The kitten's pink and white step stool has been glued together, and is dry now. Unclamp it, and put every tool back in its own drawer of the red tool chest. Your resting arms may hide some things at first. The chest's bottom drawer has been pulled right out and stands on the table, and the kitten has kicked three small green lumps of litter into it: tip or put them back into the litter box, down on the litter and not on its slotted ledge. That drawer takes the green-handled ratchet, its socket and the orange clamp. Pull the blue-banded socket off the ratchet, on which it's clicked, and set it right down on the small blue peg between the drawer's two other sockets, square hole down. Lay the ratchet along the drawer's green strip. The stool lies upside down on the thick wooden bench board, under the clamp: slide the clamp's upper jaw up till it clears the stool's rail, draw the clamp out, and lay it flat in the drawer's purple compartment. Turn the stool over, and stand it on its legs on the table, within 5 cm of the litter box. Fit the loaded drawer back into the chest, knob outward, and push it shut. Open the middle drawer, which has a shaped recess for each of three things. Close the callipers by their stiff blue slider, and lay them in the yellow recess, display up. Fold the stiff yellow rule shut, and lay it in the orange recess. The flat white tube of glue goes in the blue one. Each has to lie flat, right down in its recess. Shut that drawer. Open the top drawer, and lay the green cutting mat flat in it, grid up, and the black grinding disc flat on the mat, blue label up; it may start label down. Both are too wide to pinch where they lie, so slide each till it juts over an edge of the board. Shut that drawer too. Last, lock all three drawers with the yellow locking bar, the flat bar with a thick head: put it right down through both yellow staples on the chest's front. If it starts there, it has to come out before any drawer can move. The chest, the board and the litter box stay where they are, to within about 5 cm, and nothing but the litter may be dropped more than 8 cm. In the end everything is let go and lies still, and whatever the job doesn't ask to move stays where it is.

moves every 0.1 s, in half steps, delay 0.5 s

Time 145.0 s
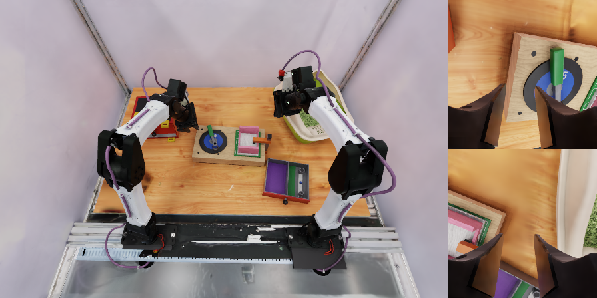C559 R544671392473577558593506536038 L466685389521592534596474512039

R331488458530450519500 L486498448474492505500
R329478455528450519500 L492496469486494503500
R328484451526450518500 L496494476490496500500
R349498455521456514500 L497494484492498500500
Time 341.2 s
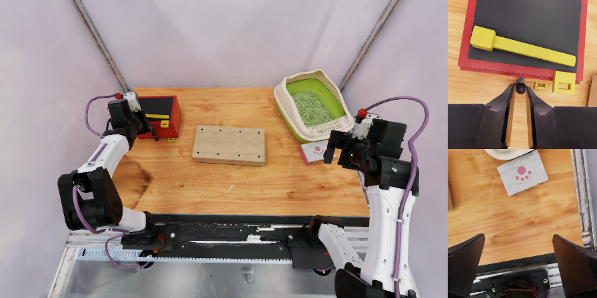C559 R587650333513573567598500480087 L413677387496561579597485517015

L514530475454474452505
L511536470457476457505
L514544465457474455500
L513546471454472452500
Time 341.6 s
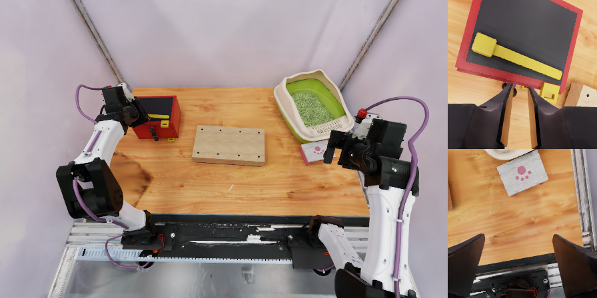C559 R587650333513573567598500480087 L413671391499570572589469532020

L510542476457472453505
L509540474459472457505
L513532469457472457505
L513524471457468455500
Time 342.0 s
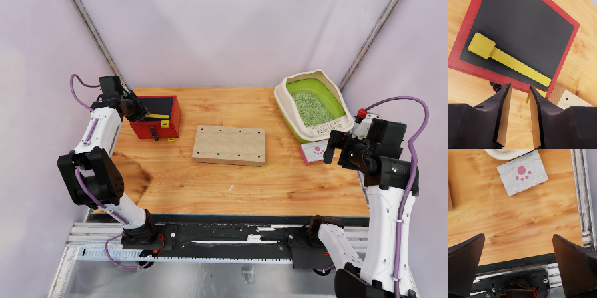C559 R587650333513573567598500480087 L413670394502576565580460544025

L512514477457466453500
L512514475452462452500
L512510477445452445500
L513504481438444438500
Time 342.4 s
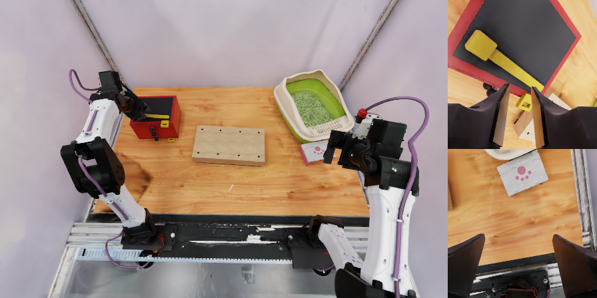C559 R587650333513573567598500480087 L413672397506581558566453559030

L514506475436444439500
L516512465434446441500
L518524444443462454500
L520526435453476464500
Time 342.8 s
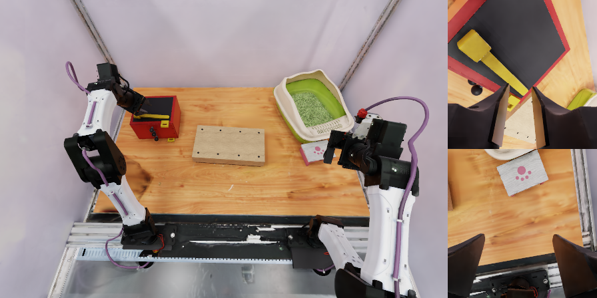C559 R587650333513573567598500480087 L413667405511585551543450575030

L518528432461488475500
L513524441468494480500
L510522447472496483500
L509520451477498484500
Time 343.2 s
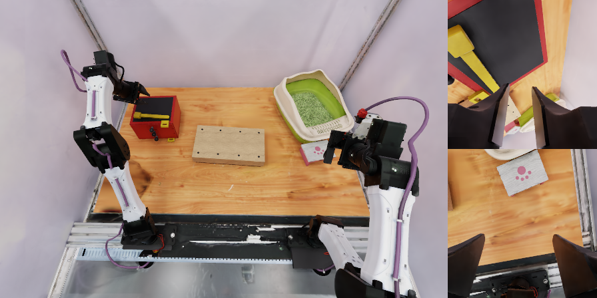C559 R587650333513573567598500480087 L412664411516589543517454587030

L508518458479498486500
L508518464482500489500
L509516470484500493500
L510514478487502496500
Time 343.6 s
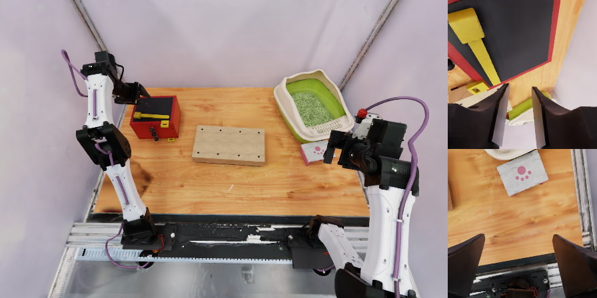C559 R587650333513573567598500480087 L414665407519591537511461591030

L505512485492502500500
L503504493
hold
hold
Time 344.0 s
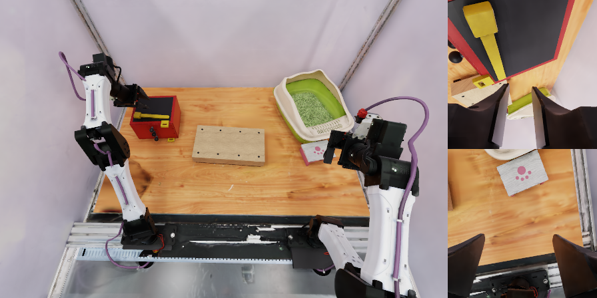C559 R587650333513573567598500480087 L414666404524592532507466594030

L499498504
L499500504
L499498504
L499498504
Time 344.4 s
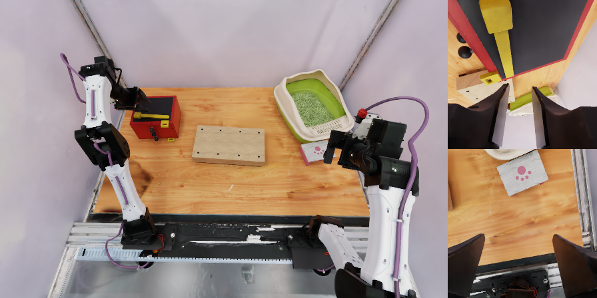C559 R587650333513573567598500480087 L415668402525593528507470595030

L499498504
L499498504
L497498505
L496500503
L496498503
L496498503
L498498502
L482514503498496511500
L468530502495494519500
L468530502495494519500
L472540501493496518500
L477546498492496514500
L481552495492498512500
L483550495494498509500
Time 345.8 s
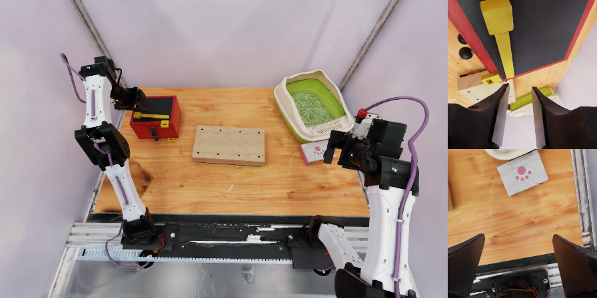C559 R587650333513573567598500480087 L413668402522594528508470595030

L487536498497498507500
L492524500
L496518499
L497516496
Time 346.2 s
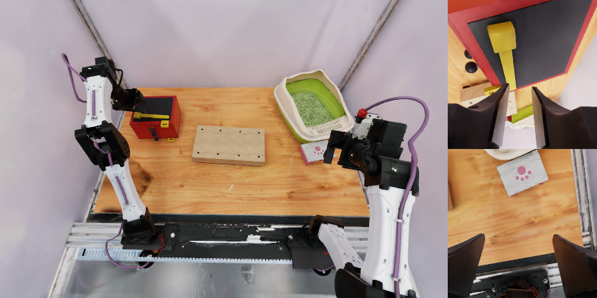C559 R587650333513573567598500480087 L410673402515596526508473596030

L497510496
L498502498
hold
hold
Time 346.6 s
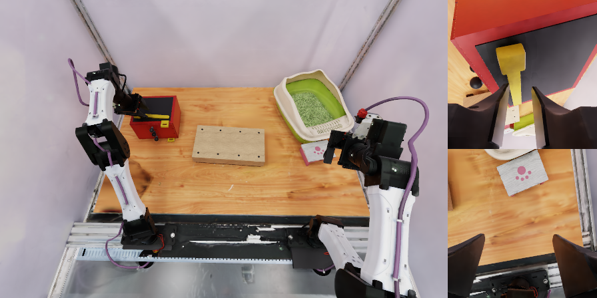C559 R587650333513573567598500480087 L409680402513596523508475597030

hold
L499502496
L499502496
L499502496
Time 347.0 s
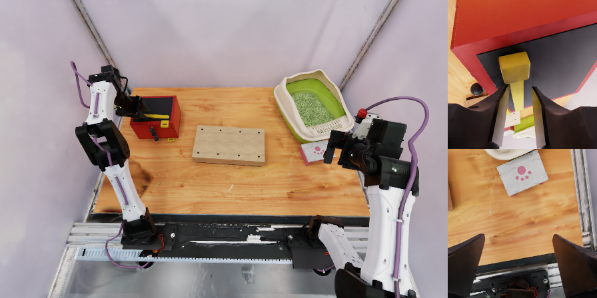C559 R587650333513573567598500480087 L409681402512596524508475597030

L497502496
L499504496
L499502496
L499502496
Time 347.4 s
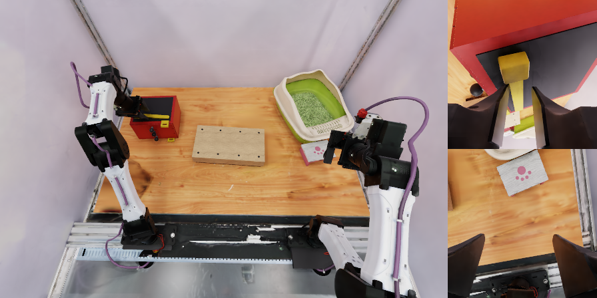C559 R587650333513573567598500480087 L409681402512596525509474596030

L499502496
L499502496
L499502496
L497502496
L499502496
L499502496
hold
L499502496
L499502496
hold
L499502496
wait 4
L498502498498500500469
L498502500498500500469
L501500504500500500480
L503498506502500498484
L501498506502500500484
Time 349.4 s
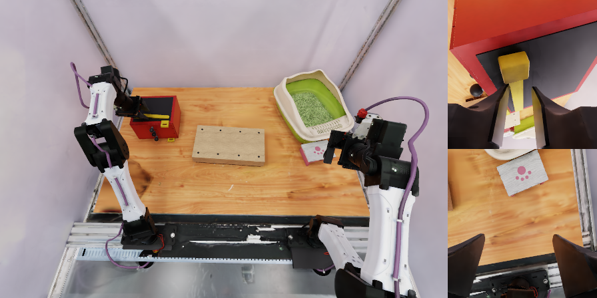C559 R587650333513573567598500480087 L409681402512596526509473596030

L501498506502500500484
L503492506502488498490
L501484506500476498490
L501484508500466498490
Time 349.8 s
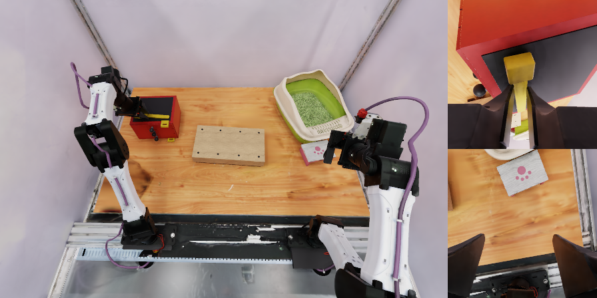C559 R587650333513573567598500480087 L408681401511596524508475596017

L503486507500460498490
L503486507500458500490
L503486506500456500490
L503486504502456500490
L503488504502456498490
L503488504502456498490
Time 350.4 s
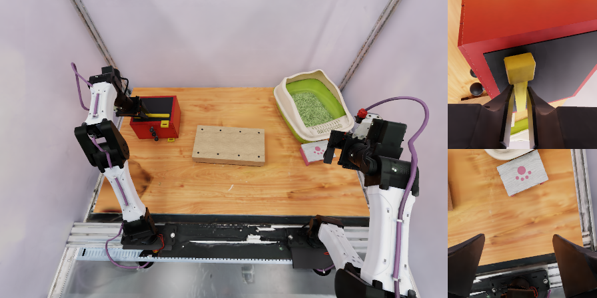C559 R587650333513573567598500480087 L408681402509597523498477597017

L503488506502454498490
L505488505502454498490
L505488503502454498490
L505494503502464498490
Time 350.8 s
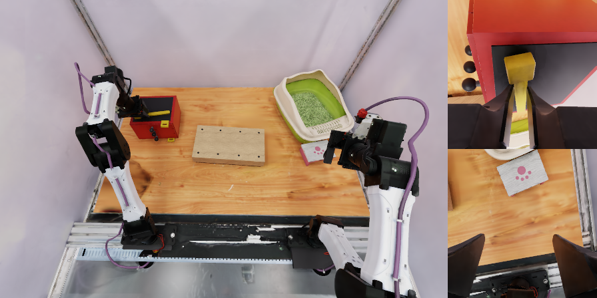C559 R587650333513573567598500480087 L408681403504597522477479595017

L504500501502472500490
L506500499502482500490
L506500497502488500490
L505500495502492498520
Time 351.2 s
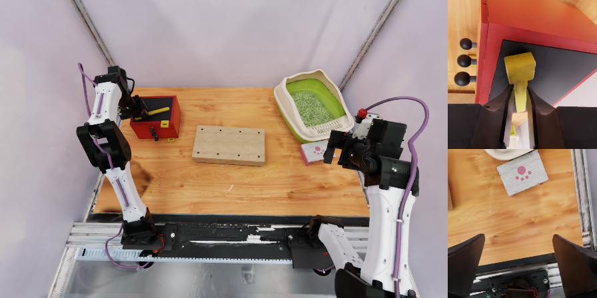C559 R587650333513573567598500480087 L408681404500598522461480590017

L505500495500496498520
L505500495500496498518
L508502490
L510502490
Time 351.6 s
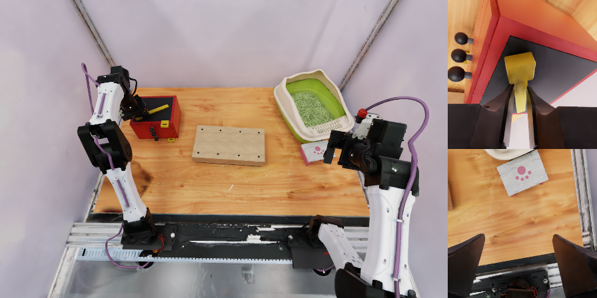C559 R587650333513573567598500480087 L408681404497597522452479585017

L510502490
L510502490
L504472487497502494500
L497442486497502493500
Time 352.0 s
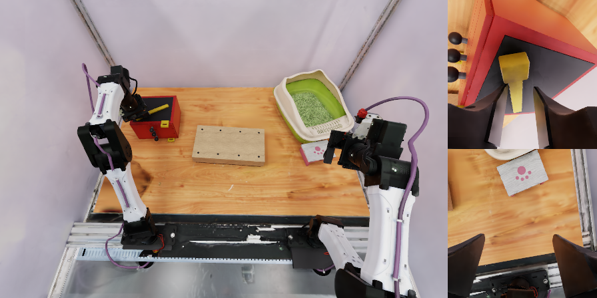C559 R587650333513573567598500480087 L407681406495597524451477584035

L484436481493504485508
L475438488496504478508
L472468489496504478506
L472492483492504477500
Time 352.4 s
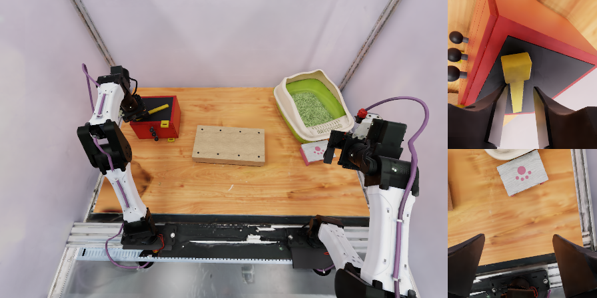C559 R587650333513573567598500480087 L407681405495597524449477583035

L481496487494506477500
L487486496500508480500
L488480502503506481500
L486482501503506483500
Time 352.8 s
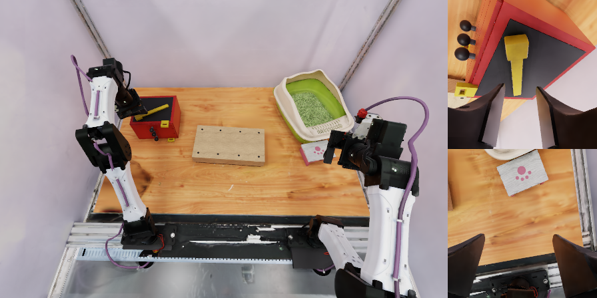C559 R587650333513573567598500480087 L404671402500598521448482584042

L486482503503504483500
L486486501503504483500
L489490498503504485500
L495492495501504486500
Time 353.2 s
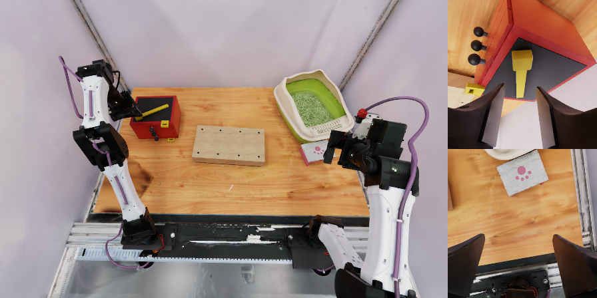C559 R587650333513573567598500480087 L402672399508599514448492585042

L499492496500504488500
L502492500500504490500
L502494500500504492500
L500494500500502492500
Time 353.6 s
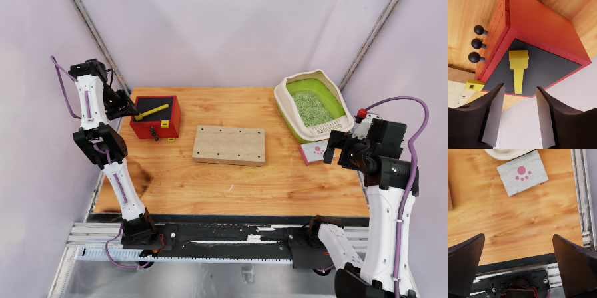C559 R587650333513573567598500480087 L399670399512598515447493585042

L500494500499502494500
L499498496
L503498493
L504500491495502497500
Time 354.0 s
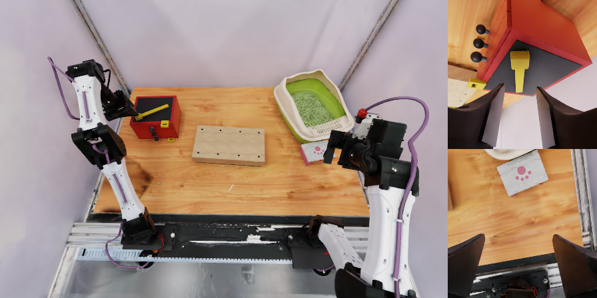C559 R587650333513573567598500480087 L399670399514598516448494585042

L504500491493500497500
L504502489493500497500
L502502489494500499500
L502502489494500499500
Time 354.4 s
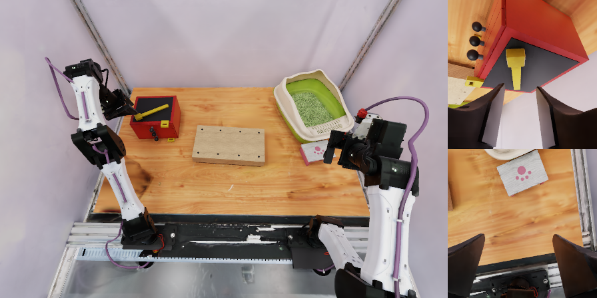C559 R587650333513573567598500480087 L399669400516597518449493585042

L502502489494500499500
L502502489494500499500
L502502489494500499500
L502502489494500499500
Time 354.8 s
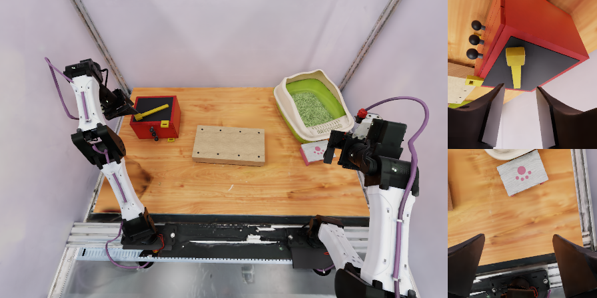C559 R587650333513573567598500480087 L399669400517597518449493586042

L502502489494500499500
L502502489494500499500
L502502489494500499500
L502502489494500499500
L502502489494500499500
L502502489493500497500
L504502489493500497500
L504502489493500497500
L506510489499502484500
L506516489505504471500
L508520488510506457500
L508506500524506453500
L510480522542506453500
L510466541555506457500
L506478556562506460500
L500488565565506466500
L494486566561504478500
L492494565554504494500
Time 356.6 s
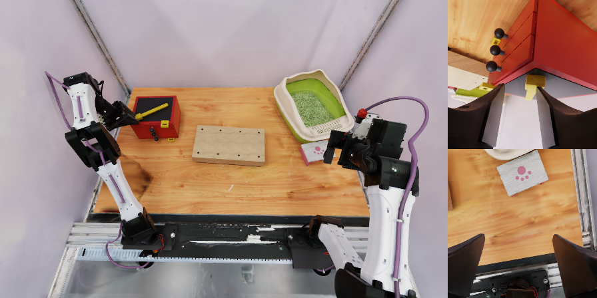C559 R587650333513573567598500480087 L399678391541591508448516584042

L491500563550504505500
L489506559545502510500
L486510556541502513500
L484506556541502515500
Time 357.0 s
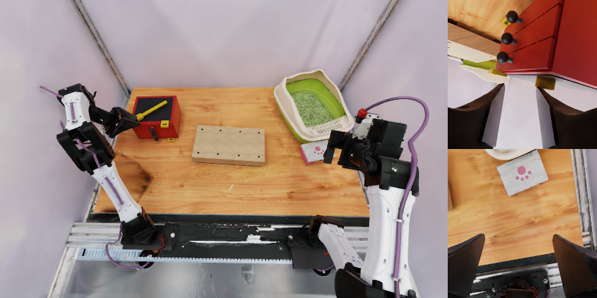C559 R587650333513573567598500480087 L401678390562577516451522584042

L484502556541502515500
L484502554541502515500
L483502552539500515500
L481502550538500517500
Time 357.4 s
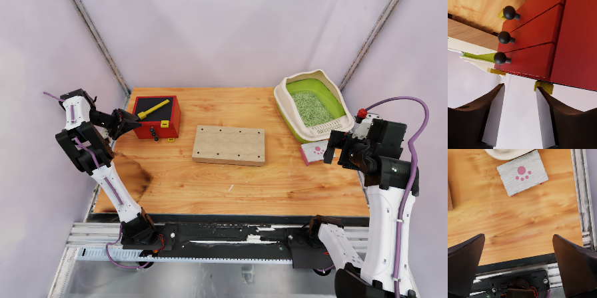C559 R587650333513573567598500480087 L402681391565573518452521585042

L481502550536500518500
L481502550534500518500
L481502548532500518500
L481502548532500518500
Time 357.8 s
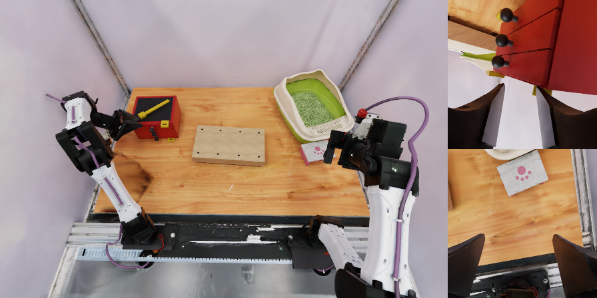C559 R587650333513573567598500480087 L403681392566572521453519586042

L479502549532500518500
L479502549530500519500
L476500547530500517500
L476500543525500516500
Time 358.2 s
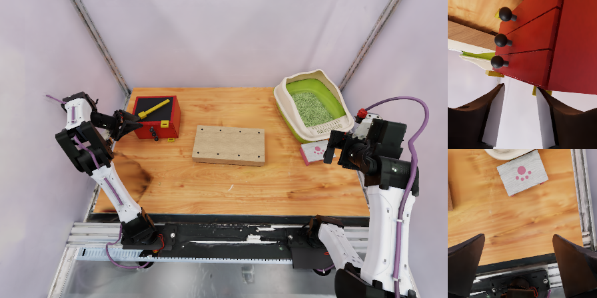C559 R587650333513573567598500480087 L403681392567571522453518586042

L481500538523500514500
L484498532519500513500
L487498527516500511500
L491498518512502508500
